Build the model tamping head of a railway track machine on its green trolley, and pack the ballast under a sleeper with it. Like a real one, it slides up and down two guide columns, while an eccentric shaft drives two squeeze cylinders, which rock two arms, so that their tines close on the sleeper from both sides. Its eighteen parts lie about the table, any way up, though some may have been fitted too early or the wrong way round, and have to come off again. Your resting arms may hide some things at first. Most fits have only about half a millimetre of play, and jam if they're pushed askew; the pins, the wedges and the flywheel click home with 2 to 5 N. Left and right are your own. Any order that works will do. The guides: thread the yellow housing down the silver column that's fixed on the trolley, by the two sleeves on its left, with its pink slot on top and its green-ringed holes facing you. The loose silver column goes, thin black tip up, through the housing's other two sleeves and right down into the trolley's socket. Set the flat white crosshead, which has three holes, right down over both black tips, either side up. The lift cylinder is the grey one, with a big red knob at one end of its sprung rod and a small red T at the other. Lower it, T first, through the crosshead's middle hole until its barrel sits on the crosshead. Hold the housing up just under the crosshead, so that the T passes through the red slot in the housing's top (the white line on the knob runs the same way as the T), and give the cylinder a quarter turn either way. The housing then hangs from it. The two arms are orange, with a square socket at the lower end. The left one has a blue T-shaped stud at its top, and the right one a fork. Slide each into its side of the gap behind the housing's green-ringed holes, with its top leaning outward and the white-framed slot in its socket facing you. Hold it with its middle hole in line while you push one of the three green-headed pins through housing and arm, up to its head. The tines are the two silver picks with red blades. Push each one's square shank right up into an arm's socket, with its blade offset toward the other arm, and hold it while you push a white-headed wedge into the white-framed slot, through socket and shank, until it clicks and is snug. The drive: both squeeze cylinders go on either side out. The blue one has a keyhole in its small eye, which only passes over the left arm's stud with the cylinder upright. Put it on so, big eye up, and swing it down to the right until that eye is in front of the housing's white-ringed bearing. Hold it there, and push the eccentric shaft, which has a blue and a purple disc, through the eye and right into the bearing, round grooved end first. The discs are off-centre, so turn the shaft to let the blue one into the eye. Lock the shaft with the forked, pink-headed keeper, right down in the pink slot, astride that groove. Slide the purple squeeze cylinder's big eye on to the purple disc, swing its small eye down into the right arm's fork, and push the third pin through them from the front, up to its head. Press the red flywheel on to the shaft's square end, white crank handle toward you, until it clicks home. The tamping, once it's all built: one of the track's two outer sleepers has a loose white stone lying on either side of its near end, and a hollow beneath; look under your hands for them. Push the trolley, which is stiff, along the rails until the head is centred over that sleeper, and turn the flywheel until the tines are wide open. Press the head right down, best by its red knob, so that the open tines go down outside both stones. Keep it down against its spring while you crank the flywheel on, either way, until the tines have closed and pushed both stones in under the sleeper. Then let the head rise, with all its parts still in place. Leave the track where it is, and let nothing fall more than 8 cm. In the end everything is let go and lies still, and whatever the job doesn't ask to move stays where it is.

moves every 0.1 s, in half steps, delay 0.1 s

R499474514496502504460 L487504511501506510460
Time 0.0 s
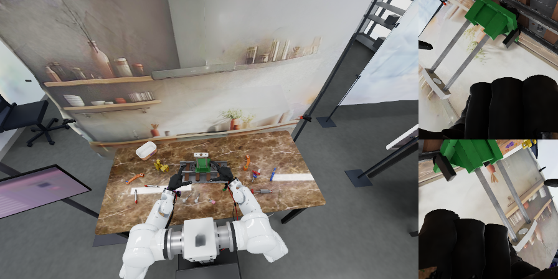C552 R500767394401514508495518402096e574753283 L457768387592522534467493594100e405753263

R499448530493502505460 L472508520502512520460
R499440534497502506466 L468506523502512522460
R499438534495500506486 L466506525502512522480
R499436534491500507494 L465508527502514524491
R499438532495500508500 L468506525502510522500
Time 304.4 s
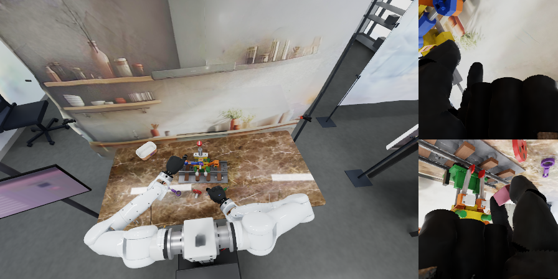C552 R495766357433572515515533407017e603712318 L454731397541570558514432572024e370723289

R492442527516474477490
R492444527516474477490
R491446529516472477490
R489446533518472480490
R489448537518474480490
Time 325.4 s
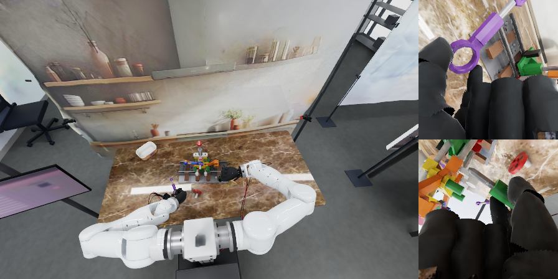C552 R513761380455586476589542484015e603701324 L438782365448565555582521553033e367717286

R485426509519468516490 L516468499512526525490
R491454509511482509490 L520470500512526525490
R497482508506496503490 L522470500512526525490
L524470502512526525490
L526468504512526525490
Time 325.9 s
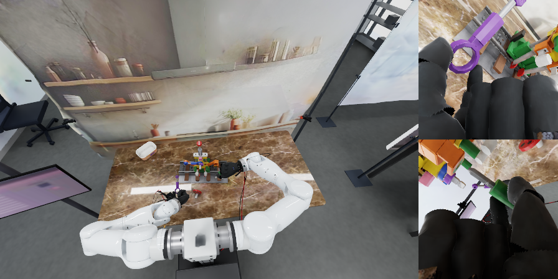C552 R511750381452584476587550503015e601700328 L442775365450546573586537536033e367717289

L527468508512526525490
L529470511512526525490
L531470513512526525490
L531470513512526525490
L533468517512526525490
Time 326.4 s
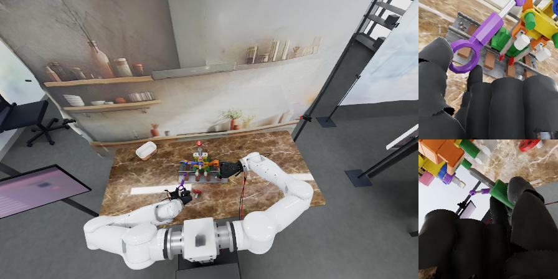C552 R511750381452585476587550503015e601700328 L449768366460527587582554520033e368716295

L535470517512526525490
L536468521512528525490
L536470521512528525490e514458570
L534468525514526527490e517450576
L536466529516526528490
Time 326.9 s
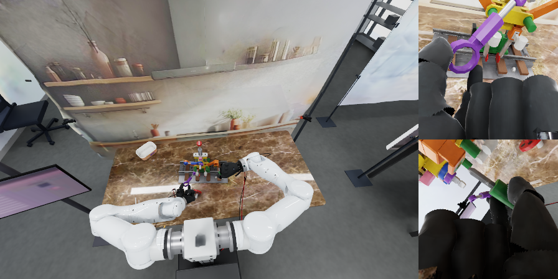C552 R511750381452585476587550503015e601700328 L458762370478512597571570508033e371712308

L539468532514528527490
L539470532514528527490
L541468534514526527490e541422576
L543470534514526527490e551410577
L543466538516526526490
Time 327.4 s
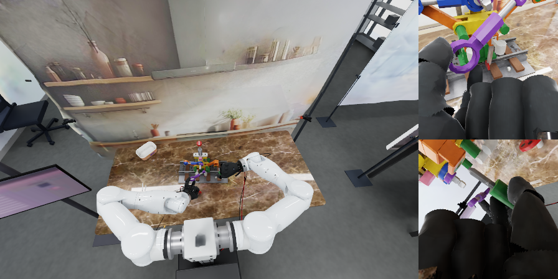C552 R511750381452585476587550503015e601700328 L468756376500500600553585500033e379698325

L535474535512522521490
L530478529511516517490
L524484524509512515490e545436532
L520486518505510510490e544436526
L515484517507510511490
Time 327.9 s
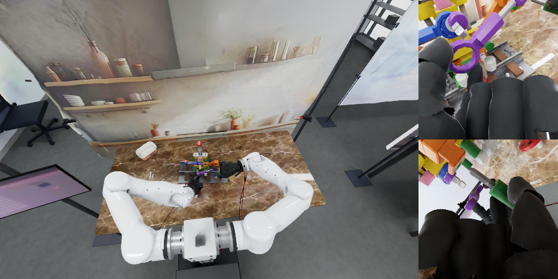C552 R511750381452585476587550503015e601700328 L476752383516494598540592499033e390684335

L511488515505508509490
L511492511503506506490
L511492513504506504490e533458511
L511492511503506506490e539450512
L509488513507506507490
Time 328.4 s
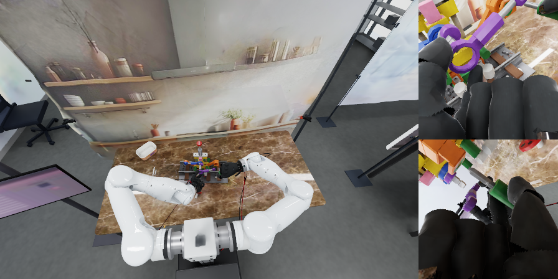C552 R511750381452585476587550503015e601700328 L479750385523493597534594499033e396675338

L505492509
L500496504e510488501
Le508488501
hold
hold
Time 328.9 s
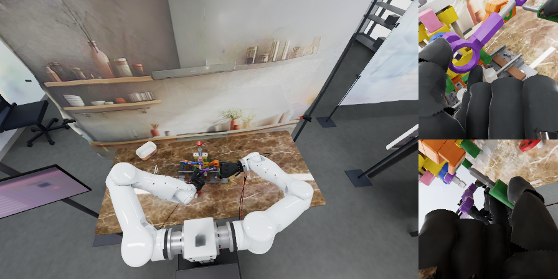C552 R511750381452585476587550503015e601700328 L480749386525491596532595501033e399670339

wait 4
L499504508502498496490
L499506516505496490490
L498508520503498492490
L498504520e516484503
L498500520e522474504
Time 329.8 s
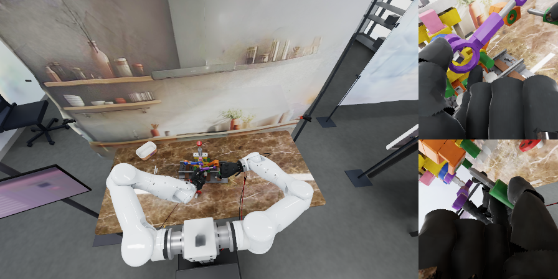C552 R511750381452585476587550503015e601700328 L480750389524488596537593503033e399672339

L499496514
L499498512502498502490
L503498512
L505496516500500504490
L505496514e518482502
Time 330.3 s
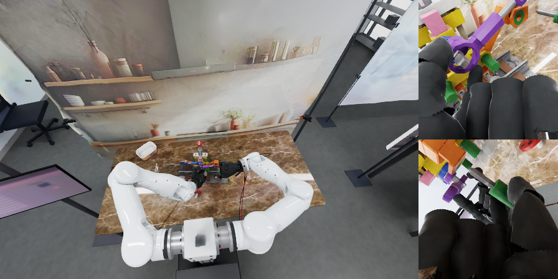C552 R511750381452585476587550503015e601700328 L480750392523488596535593503033e402669340

L503494510
L500496504
hold
hold
L499500506
L499500512
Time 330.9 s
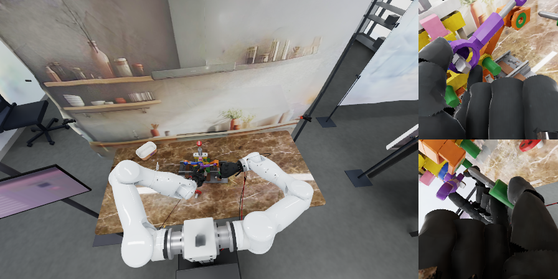C552 R511750381452585476587550503015e601700328 L481749394524488596535594503033e404667340

L499500514
L499500514
L499500514
L499500516
L499500510e510492501
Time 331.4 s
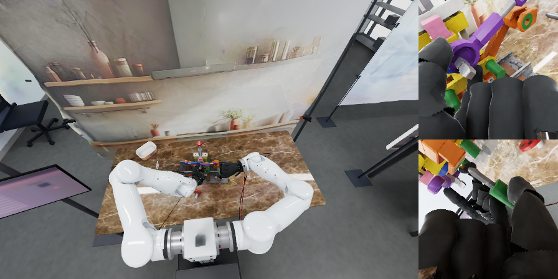C552 R511750381452585476587550503015e601700328 L481750397524488596535594503033e405666341

L500500504e510492501
hold
hold
hold
R496500502498502500490 L500500502501498506490
R492500501 L500500502501496512490
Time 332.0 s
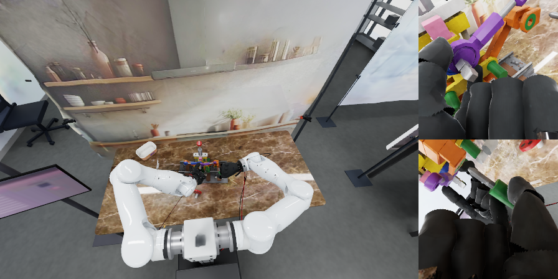C552 R511750381452585477587550503015e601700328 L481750397524488596534594503033e407665341

R490500499496502500490 L500498500499498516490
R488500499 L500498500499500516490
R488500499496502502490 L500498502501500516490
R486500499496504502490 L500500502501500516490e542472500
R488502499 L498498502501500516490e544468498
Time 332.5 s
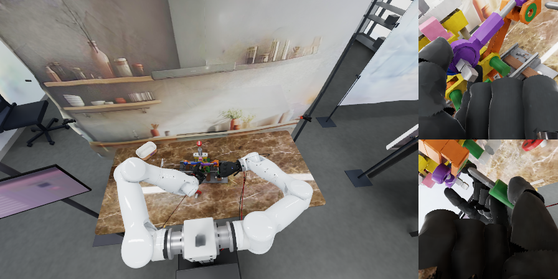C552 R509750382452584476587550500015e600700329 L481750397524492597522598503033e413661341

R488500497498502500490 L498498502502500518490
R488500499496502500490 L498498502501500516490
R488500497496502502490 L500498502501500516490
R488502499496504502490 L498498502501500516490
R488502499 L498498502501500516490e549476492
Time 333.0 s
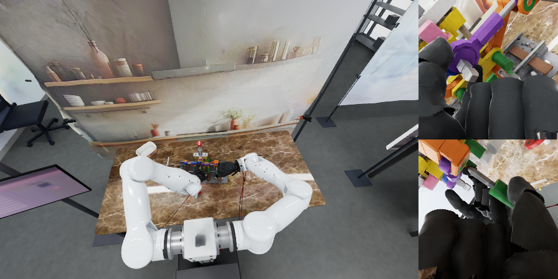C552 R506750382451584476587550496015e600700329 L481750397525495597507600503033e422655341

R492502497 L500498502501498510490e535482493
R494500497
hold
hold
hold
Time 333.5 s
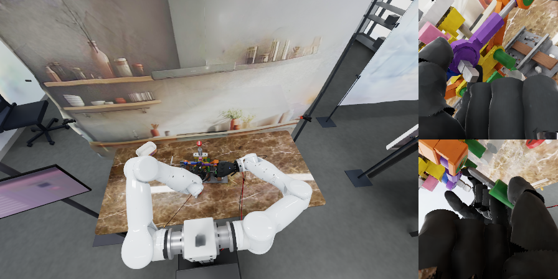C552 R505750382450583476586550495015e600701329 L481749397525496597502600504033e427653340

R496500504
R495500508496498500490
R499500508
R501498506
R502500502
hold
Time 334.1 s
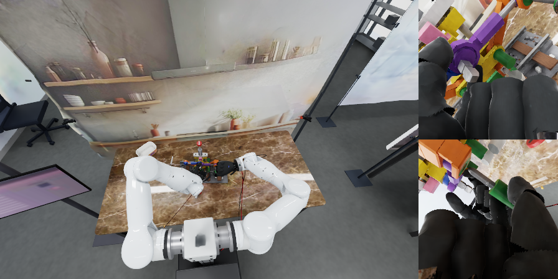C552 R505750383451583474587550495015e599701331 L481749397525496597502600504033e427653340

R499500506
R501500512
R501498510
R501498510
R501500512
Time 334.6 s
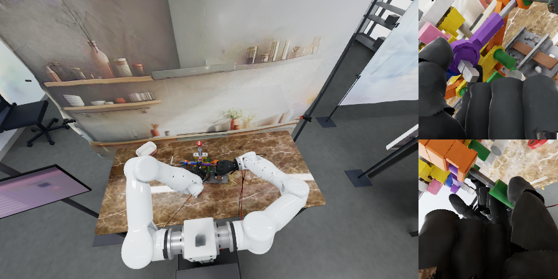C552 R505750385451583474586550495015e598701332 L481749398525496597502600504033e427653340

R501500512
R501500514
R500500500
R500500500
hold
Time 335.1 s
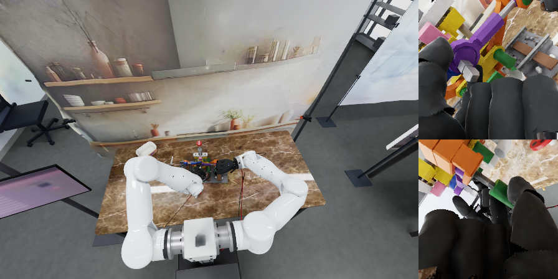C552 R505750386451583474587550495015e597701333 L481749398525496597502600504033e427653340

hold
hold
R499500506
R501500512
R501500512
R500500500500500500490
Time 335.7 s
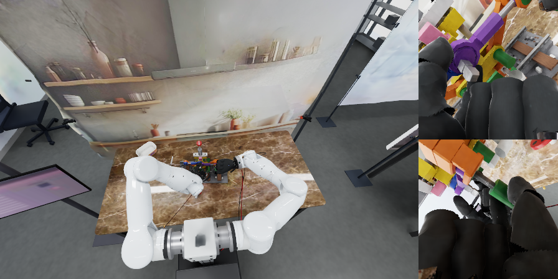C552 R504750387450582473586550495015e597702333 L481749398525496597502600504033e427653340

R500500500
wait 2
R502500502
R504502504502502498490
R504502504
R504502502
R504500502
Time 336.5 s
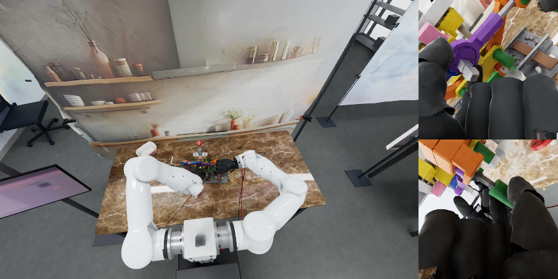C552 R504750387451583473586550495015e597702333 L481749398525496597502600504033e427653340

R504500502
R504500502
R504500502
R504500504
R504500504
R502500502
hold
hold
L502500500
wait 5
R501500508
R501500514
R500500518
R500500500
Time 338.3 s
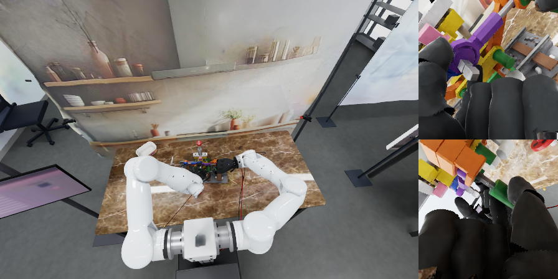C552 R505750388451583473586550495015e596702334 L481749398525496597502600504033e427653340

R500500500500500500490
hold
hold
L500500500500500500518
L500500500500500500518
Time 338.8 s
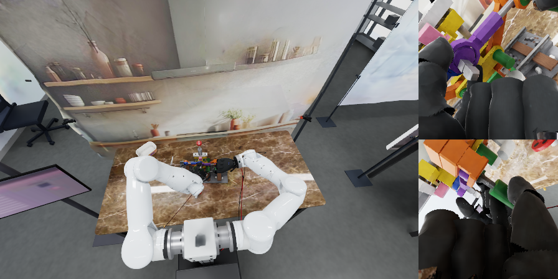C552 R505750388451583473586550495015e596702334 L481749398525496597502600504032e427653340

L500500500500500500516
hold
hold
hold
R499502506
R499502512
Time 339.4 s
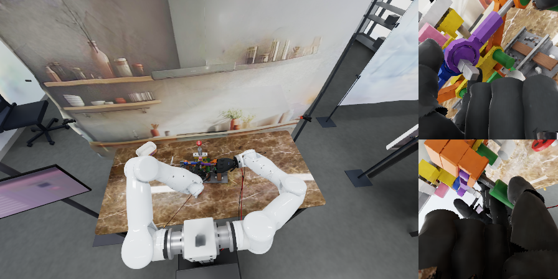C552 R505750388450583473586550495015e596702334 L481749398525496597502600504044e427653340

R499502510
R497504508
R497504508
R497504508
R500500500
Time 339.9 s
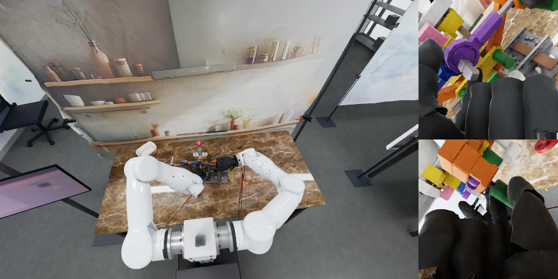C552 R504749390450582473586551495015e594702335 L481749398525496597502600504044e427653340

R500500500
hold
hold
R502502502
R502504502
R502504502
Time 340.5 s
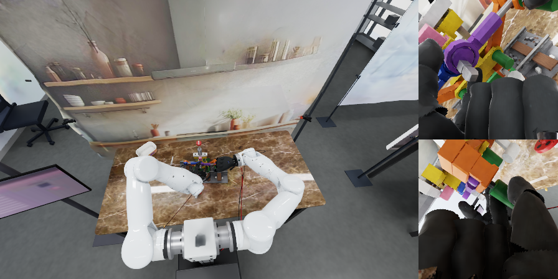C552 R504749391451583473586550495015e594702336 L481749398525496597502600504044e427653340

R502504502
R502504502
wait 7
R502504504504502500490
R501504508
R501504510
R500500500500500500490
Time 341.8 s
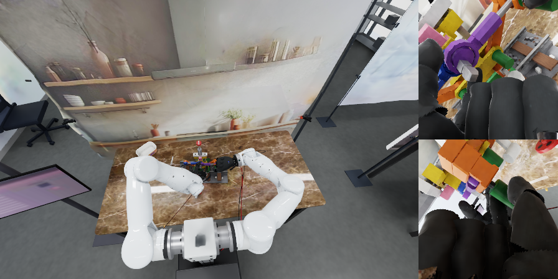C552 R504749391450582473586551496015e594702336 L481749398525496597502600504044e427653340

hold
R500500498
hold
R502500502
R502500502500502498490
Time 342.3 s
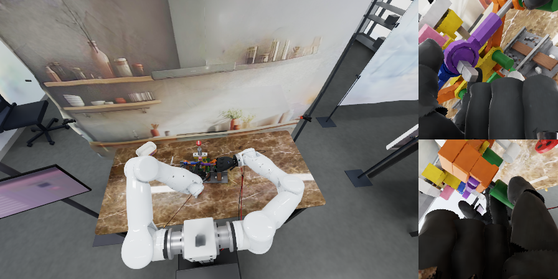C552 R504749391450582473586551496015e594702336 L481749398525496597502600504044e427653340

hold
hold
hold
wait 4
R504498502502502500490
R504500502
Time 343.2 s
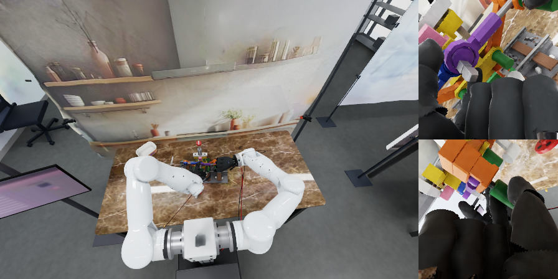C552 R504749391451583474586550496015e594702335 L481749398525496597502600504044e427653340

R506502503
R504502502
R502504502
R500502502
R498500502
R500500502
R502500502
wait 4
R502502504
R503502506
R503502510
R501502512
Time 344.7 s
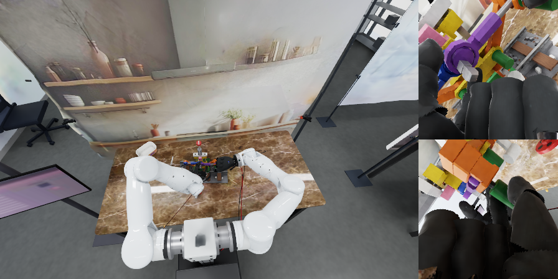C552 R504749391450583474586551496015e594702335 L481749398525496597502600504044e427653340

R501502510
R500500500500500500490
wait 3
R500500504
R499500508
R499500510
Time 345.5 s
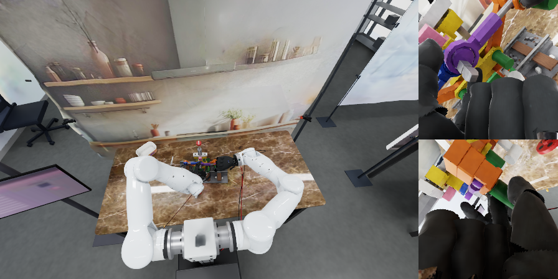C552 R504749392450582474586551496015e594702336 L481749398525496597502600504044e427653340

R499500508
R499500510
R500500500
R500500500500500500490
hold
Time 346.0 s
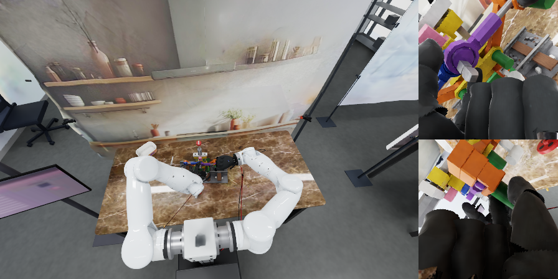C552 R504749392450582473586551496015e593702337 L481749398525496597502600504044e427653340

hold
hold
hold
R500500500500500500515
R498500500500500500515
R498500500500500500512
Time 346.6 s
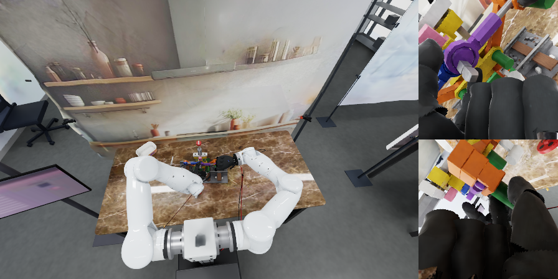C552 R504749392450582473586551496019e593702337 L481749398525496597502600504044e427653340

hold
R498498498
R498498498
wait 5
R518478496498502500500 L503502484
R539456495498504500500 L507502468
R536460499 L511502469
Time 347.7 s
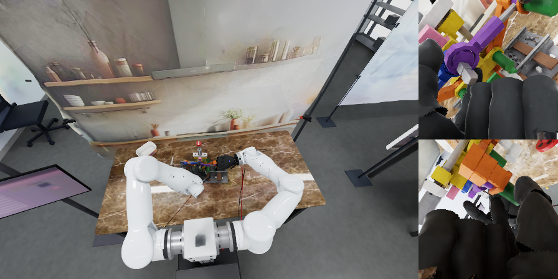C552 R507747392450582472586551495024e595701335 L481749396524495597501600504044e428653340

R524494476492518501500 L511504465e518492496
R522522452484530503500 L512504457e525490494
R524542438480534500500 L509502469
R514542439480532500500 L507500487
R505544442480532500500 L504498498
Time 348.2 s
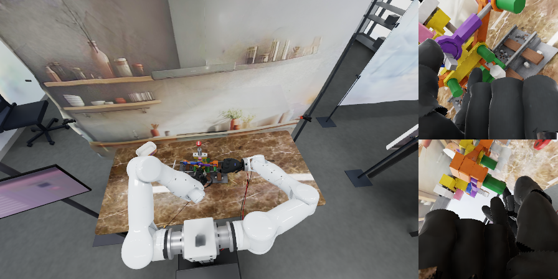C552 R513747385443579477581551471024e605699321 L482750388524496597501600504044e431652339

R503546448480534502500 Le525482488
R496548451480534502500 Le531478487
R494550453480534500500 L500496502
R488548455480532502500
R486548459480534502500
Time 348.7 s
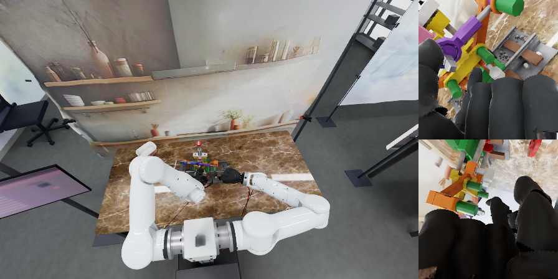C552 R514757376435575485566545440024e611697310 L483749388524496597502600504044e435649338

R481548464478534502500 Le525484488
R477548466478532502500 Le531482485
R470550471480532502500 L500496502
R466550473480534502500
R460550476478534502500
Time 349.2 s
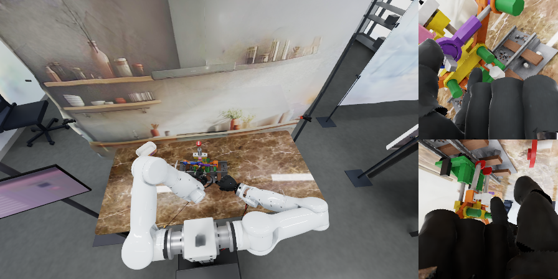C552 R509768370430572495542534416024e610701309 L483749388524496597502600504044e439647336

R456550478478532502500 Le519490492
R451550482480532502500 Le521490490
R451552486480532502500e461576527
R445552491480532502500e451586526
R444550499480536502500
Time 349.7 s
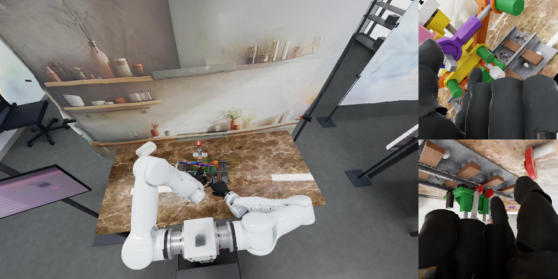C552 R498780368429571505512519403024e602715317 L483749388525496597502600504045e441646335

R440548503482532502500
R445542505484526503500 Le513494493
R457534506488522501500 Le513494493
R467526505492518501500e455552492
R472524503492514501500e463544487
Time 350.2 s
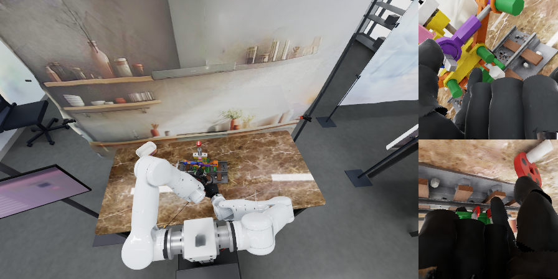C552 R486790370430571513488507401024e588732321 L483750388525496597502600504045e443645334

R478522504492512501500
R482516504494508499500
R488514503494508499500
R490512503496508502500
R488514501496508502500
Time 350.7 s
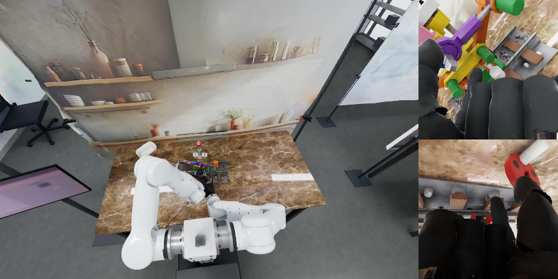C552 R481793371431571516480502402024e581742316 L483750388525496597502600504045e443645334

R488514501496506500500
R488512501494506499500
R494508501
R498506498
R502504498e497508486
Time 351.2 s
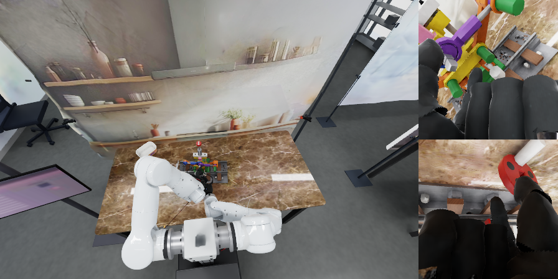C552 R478795372432571517476500403024e576747312 L483750388525496597502600504045e443645334

Re497508486
R498504496
R498502496
R498502496
R500504498
R500504498
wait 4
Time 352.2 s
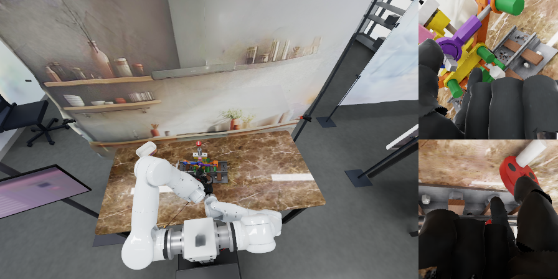C552 R478795372432571517475499403024e575748310 L483750388525496597502600504045e443645334

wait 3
R480506504504500500500
R463512511506500501500
R463514507
R473512508504500498500e466522477
R477508508e469524467
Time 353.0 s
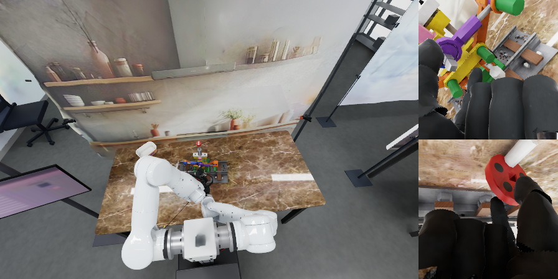C552 R472797374432571519476503403024e570750310 L483750388525496597502600504045e443645334

R482514502
R488510505500500500500
R490506503
R490504503e481514470
R488504505e475516464
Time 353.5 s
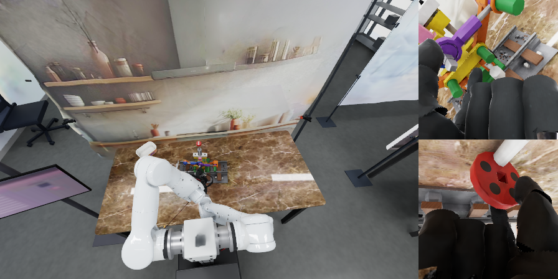C552 R468799375432571520476505403024e565754306 L483750388525496597502600504045e443645334

R490512501
R494510503
R496504502
Re493504487
Re495504488
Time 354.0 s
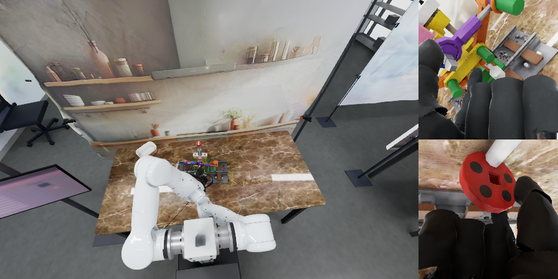C552 R466800375432571520476504403024e561756302 L483750388525496597502600504045e443645334

hold
hold
hold
R500500500502500500474
R500500500502500500474
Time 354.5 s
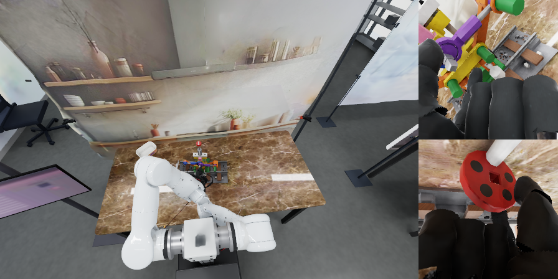C552 R466800375432571520476504403016e560756301 L483750388525496597502600504045e443645334

R500500500500500500494
R500500500500500500494
R500500500500500500494
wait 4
L472506497505506507500
L442512495511510515500
L432516494509508517500
